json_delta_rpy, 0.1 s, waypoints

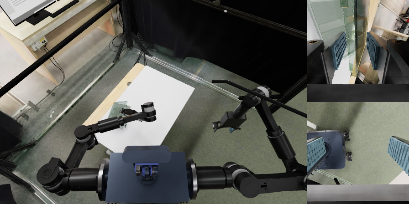R 275 -431 288, -1 1 -100, -4 -100 -1, 84. L 484 190 117, 45 60 -67, 17 68 72, 30. Camera -106 -17 1291, 50 -1 -87, -1 -100 1

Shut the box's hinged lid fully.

{"right": {"position": {"x": -2.0, "y": 0.2, "z": -2.0}}, "left": {"position": {"x": -3.9, "y": -9.6, "z": -12.9}, "rotation": {"roll": 1.6, "pitch": -0.5, "yaw": 0.0}, "grip": 0.38}}
